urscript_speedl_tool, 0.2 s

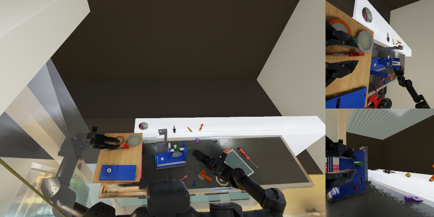R 247 1064 565, -80 0 59, 0 100 0, 28. L -295 998 590, 88 46 13, 16 -1 -99, 33. Camera 1179, 1 73 68, 100 -2 0

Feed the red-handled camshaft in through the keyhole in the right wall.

speedl(in_tool([0.000, 0.000, 0.000, 0.00, 0.00, 0.00]), a=5) # right
rq_move(183) # right
speedl(in_tool([-0.001, -0.003, 0.067, 0.04, 0.01, 0.02]), a=5) # left
rq_move(173) # left
